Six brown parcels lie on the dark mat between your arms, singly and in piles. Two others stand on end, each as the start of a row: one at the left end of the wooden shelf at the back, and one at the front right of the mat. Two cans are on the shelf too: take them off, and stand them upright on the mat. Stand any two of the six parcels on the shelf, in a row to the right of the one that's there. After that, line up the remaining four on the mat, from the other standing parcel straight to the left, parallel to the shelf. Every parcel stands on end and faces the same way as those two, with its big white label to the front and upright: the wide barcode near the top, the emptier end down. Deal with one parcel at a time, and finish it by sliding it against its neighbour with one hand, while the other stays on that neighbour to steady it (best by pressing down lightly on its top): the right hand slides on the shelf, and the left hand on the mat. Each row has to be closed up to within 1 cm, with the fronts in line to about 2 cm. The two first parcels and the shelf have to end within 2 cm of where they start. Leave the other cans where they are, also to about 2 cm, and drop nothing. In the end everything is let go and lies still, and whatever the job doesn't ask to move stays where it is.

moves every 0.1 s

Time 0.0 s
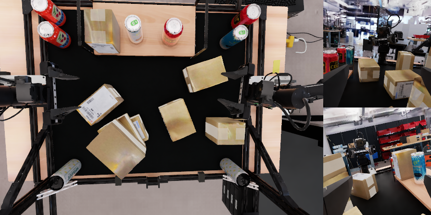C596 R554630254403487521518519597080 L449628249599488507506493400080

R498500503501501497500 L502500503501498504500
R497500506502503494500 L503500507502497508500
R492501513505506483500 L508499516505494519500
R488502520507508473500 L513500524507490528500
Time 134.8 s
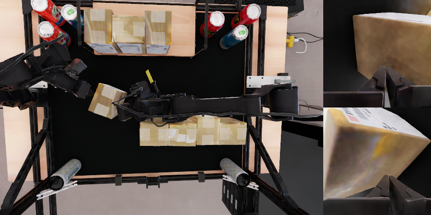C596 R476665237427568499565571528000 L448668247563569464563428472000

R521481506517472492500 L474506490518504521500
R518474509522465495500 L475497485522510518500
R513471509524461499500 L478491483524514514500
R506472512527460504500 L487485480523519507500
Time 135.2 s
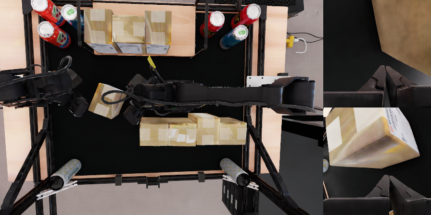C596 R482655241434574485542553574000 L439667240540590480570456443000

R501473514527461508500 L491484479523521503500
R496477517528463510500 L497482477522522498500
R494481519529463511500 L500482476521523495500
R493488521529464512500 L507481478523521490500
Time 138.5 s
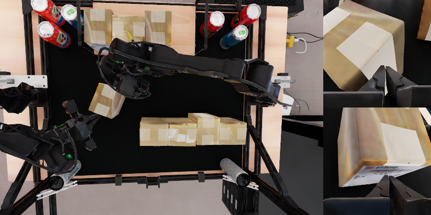C596 R467660254436567461424454546000 L456659229571559538531522408000

R499499495 L500500503
R499499494 L500499503
R499499494 L501500503
R500499493 L501500503
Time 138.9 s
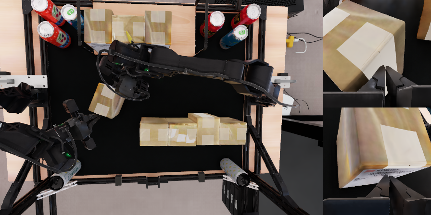C596 R466660254436567462424454546000 L456659229571559537530522407000

R500498492 L500499504
R500497491 L500497504
R500494492 L500494503
R503483487502504499500 L497485500498504501500
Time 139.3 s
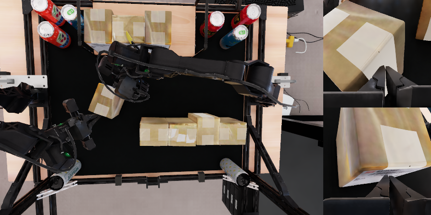C596 R467659253436568464425454547000 L456658229572560535529521407000

R507475481505509498500 L494477498494508503500
R511477474507514496500 L491478495492513506500
R513482471507517494500 L489484494492516507500
R510489474505513495500 L493490496495512505500
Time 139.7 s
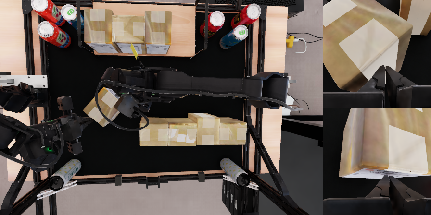C596 R471651245436576485432454557000 L452650226571569515509512401000

R506492482502508498500 L496493499497507503500
R501494491 L499496501
R499496494 L500498502
R499497496 L501499502
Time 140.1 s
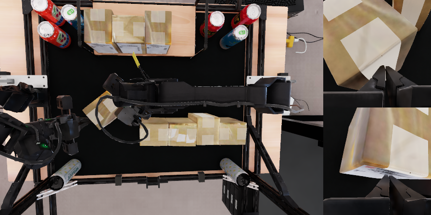C596 R472650243437577489434454560000 L452649226570571510505509401000

R499497496 L501499502
R499497496 L501499502
R499497496 L501498502
R499497496 L501499502
R499497496 L501499502
R501496491501503500500 L500497501500503501500
R503495486501506499500 L499495499499506502500
R508491470501514498500 L498492498498514504500
R511490460501520498500 L498491497498520506500
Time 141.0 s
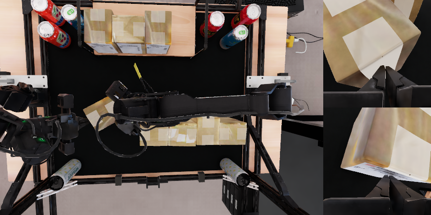C596 R475649236439579501441454567000 L451648225566575498491506401000

R510491450501523503500 L504492499500524504500
R507494448501524508500 L510494501500526501500
R501500453506523514500 L518498503497526496500
R495502457512520518500 L526501503495525491500
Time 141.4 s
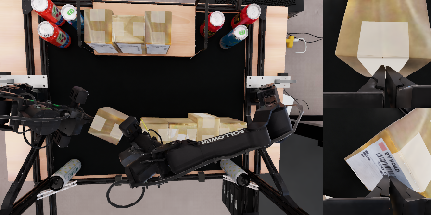C596 R478648213433570524469444577000 L455647226561575474457504410000

R492508469522517518500 L530508501489522490500
R489509477527516517500 L533511499485521491500
R489514488529512511500 L528516498483517494500
R490517497527509506500 L523519497484514496500
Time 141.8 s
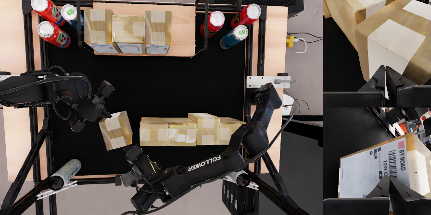C596 R474654202427541554493416554000 L468652227559559446437492423000

R494516503517506502500 L513518497490508498500
R497514505507504501500 L505515498496504499500
R499510506 L500512498
R499507506 L499510498
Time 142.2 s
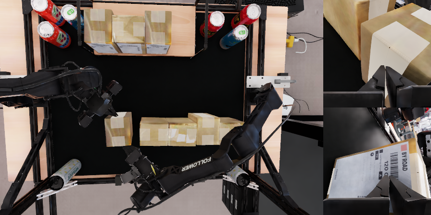C596 R473659202427534560496411545000 L470658228558555440434489426000

R499504506 L499506497
R500503506 L499502497
R500501506 L498500497
R499501507 L498500497
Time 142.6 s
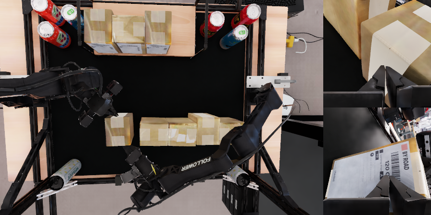C596 R473660202427533560496411545000 L470659227558555440434489426000

R500502506 L498500497
R500500506 L499500498
R500500506 L499500497
R499500506 L499501497
R499501506 L499500498
R500500506 L499500498
R500501506 L499500497
R500500499 L499500502
R501501492 L500500506
R503497490504499496500 L498502509499498503500
R505495488507495492500 L496504511499494505500
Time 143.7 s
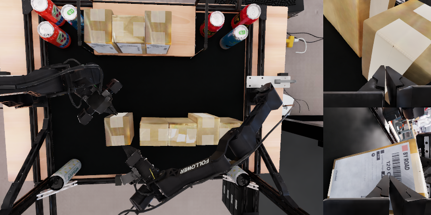C596 R473659200429533562494409542000 L469660229557555439435486426000

R511485485511489484500 L486515516497483513500
R517479483515485478500 L477525520496475520500
R521475487509488483500 L469531512493474524514
R521476494502494490500 L468530504492476523507
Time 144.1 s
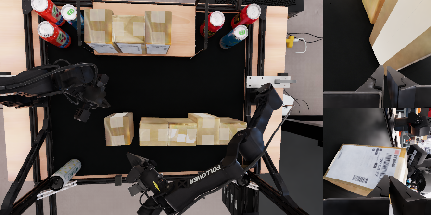C596 R480652194428542555466409525000 L460669235557567453467467412006

R522479507492503497500 L470526489489481520520
R522480516487510501500 L474521480487484517514
R527483525483515504500 L484511467484489512523
R532487529481518504500 L491503459482491508514
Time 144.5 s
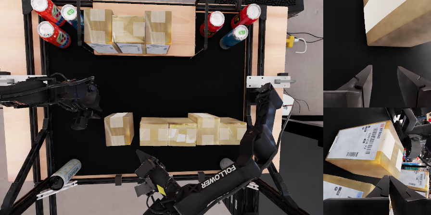C596 R490644201436552556473416546000 L451676225552570451494446416030

R534498530481520501500 L503497463486491502508
R534508530482520498500 L512495472492490498500
R527513524487516497500 L516493484497492495500
R521512516491511497500 L514493491499494495500
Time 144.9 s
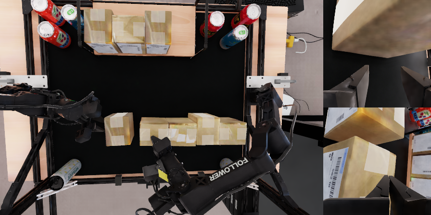C596 R502646212451565559487428568000 L455674215560563451502437422035

R511515507496505498500 L508496496500497497500
R504518502 L503499499
R501515500
R501511500
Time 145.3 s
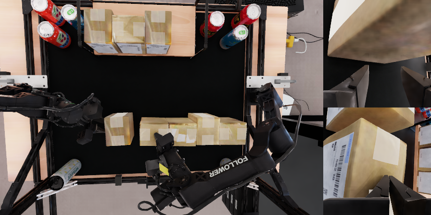C596 R504650213453566559489430570000 L457673214562562452502438422035

R501507501
R501504501
R501504501
R501504501
R501504501
R501505500
R500504501
R500504501
R501503500
R501504501 L504499499
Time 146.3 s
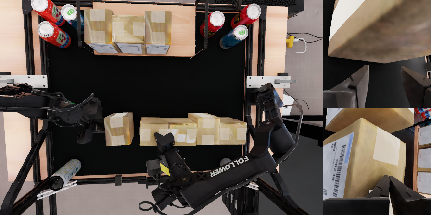C596 R504650213452565559489429570000 L457673214562562452502438422035

R500504501 L507500500
R500504501 L509500501
R501503501 L510499500
R501504501 L513499499
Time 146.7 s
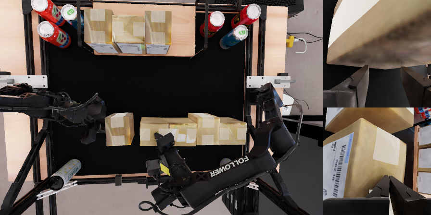C596 R504650213452565559489429570000 L460673214562563452502438422035

R500504501 L516499498
R500504500 L517499498
R501504501 L516499498
R501504501 L512500499
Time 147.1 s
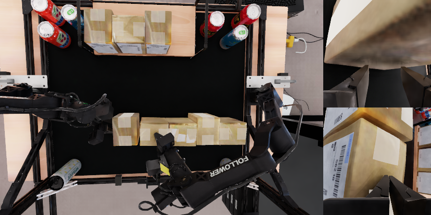C596 R504650213452566559489429570000 L467673214562563452502438422035

R501504501 L509500500
R500504501 L507500500
R500504501 L507499500
R501504501 L504500500
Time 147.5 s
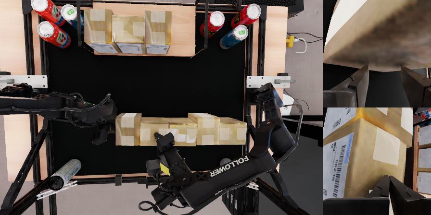C596 R504650213452566559489429570000 L469674213561563452503438422035

R501504501
R501505501
R501504500
R500504500
R500504501
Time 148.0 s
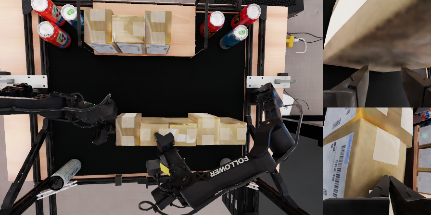C596 R504650213453566559489429570000 L469673213561563451502437422035

R501504501
R501504501
R500504500
R500504500
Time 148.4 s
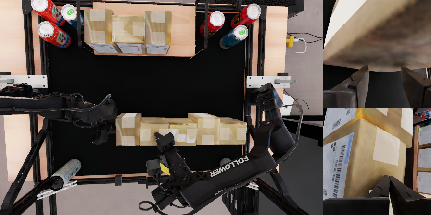C596 R504650213453566559489429570000 L469673213561563451502437422035

R500496501 L495500500
R500490501 L490500500
R501487502499500499500 L487499501
R503485505498501500500 L487499502
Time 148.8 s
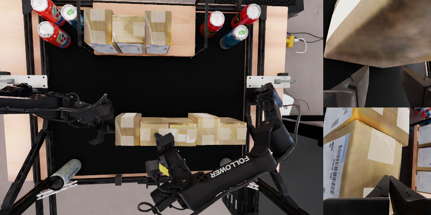C596 R504648213454567558488431571000 L466673214562562452502438422035

R512482513491502504500 L485491506501500497500
R520478521485502507500 L483484509502500494500
R527474529480502511514 L487473514504499489500
R532470531477502515505 L491466519506498485500
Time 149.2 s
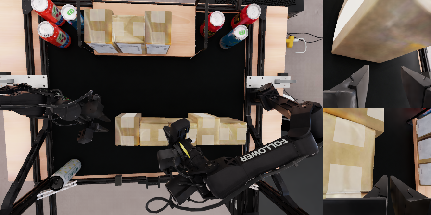C596 R513638222448573544497447585005 L461664218569556455496441419035

R531474530480501517515 L496463519507497483510
R527479526483501516511 L499466518508496484510
R523482520487500515529 L500470516507496486517
R520484517489500514521 L500472515506496487512
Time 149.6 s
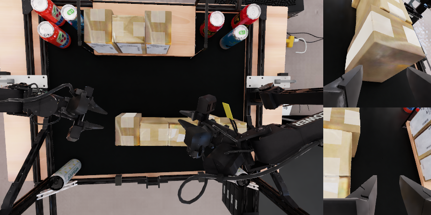C596 R523629232433568528508469595030 L461650225582544465488452413051

R519486516491500514531 L499473514506496488518
R519487516491501514521 L499473514507496488512
R521486517491501516530 L498469516508494486517
R522484518490501518520 L496468517508494486511
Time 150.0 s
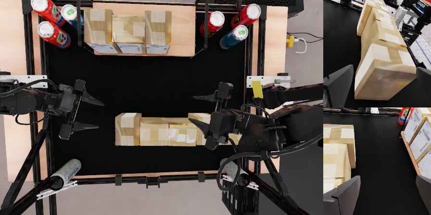C596 R531623238420556520514485598067 L461638231591531474486463408073

R529481522490501525517 L491460523510491483510
R534478525489501531508 L487452527512489479500
R536478526491502534500 L483449528512487478500
R537479524492503534500 L480451528511486480500
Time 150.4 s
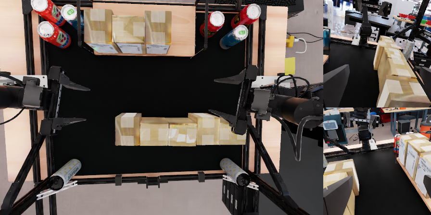C596 R543614248403520516518507598079 L456619242599507492494482402079

R531483519495504529500 L481460523509487484500
R526487515496503524500 L482468519508489487500
R519489509498502517500 L487481512505493492500
R511496506499502510500 L492488507503496495500
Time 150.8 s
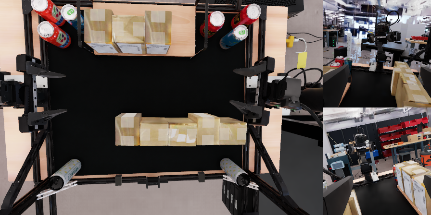C596 R553608254402490520518518597079 L449606248599489505504493400079

R505498503500501505500 L497496503
hold
hold
hold
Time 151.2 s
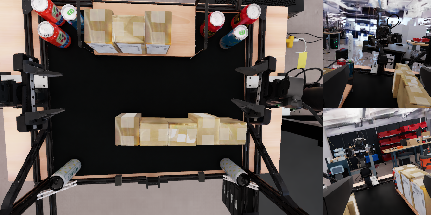C596 R554607254403487521518519597079 L449605249599488506506493400079

hold
hold
hold
hold
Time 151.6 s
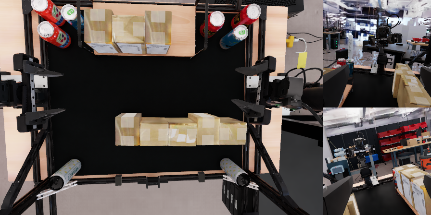C596 R554607254403487521518519597079 L449605249599488506506493400079

hold
hold
hold
hold
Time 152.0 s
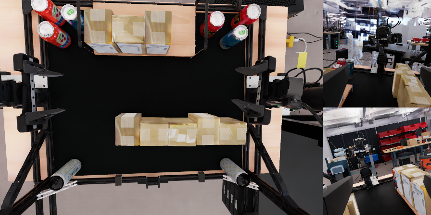C596 R554607254403487521518519597079 L448605249599488506506493400079

hold
hold
hold
hold
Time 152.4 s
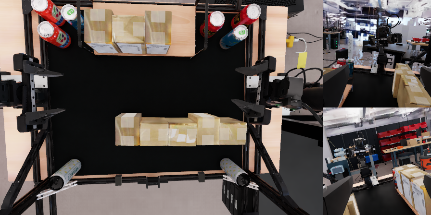C596 R554607254403487521518519597079 L448605249599488506506493400079

done
